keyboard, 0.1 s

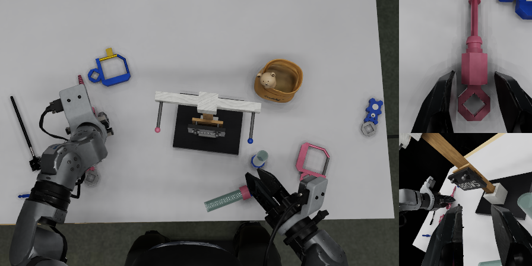R 97 889 90, -59 19 78, 65 69 32, 26. L -213 1016 215, -14 87 47, 95 -2 32, 36. Camera 1028, 0 98 18, 100 0 0

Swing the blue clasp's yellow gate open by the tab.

L> r5 s3
